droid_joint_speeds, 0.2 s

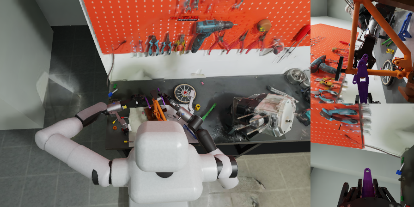R joints -7 24 -15 -111 107 24 3, 447 -21 208, 66 74 16, 18 5 -98, 25. L joints -81 59 120 -92 18 -38 36, 435 76 191, 31 -95 1, -23 -9 -97, 20. Camera -117 42 1152, 47 -3 -88, -5 -100 1

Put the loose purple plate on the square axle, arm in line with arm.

[-0.01, -0.04, -0.05, -0.03, -0.05, -0.05, -0.02, 1.00, 0.00, 0.00, 0.00, 0.00, 0.00, 0.00, 0.00, 0.91]
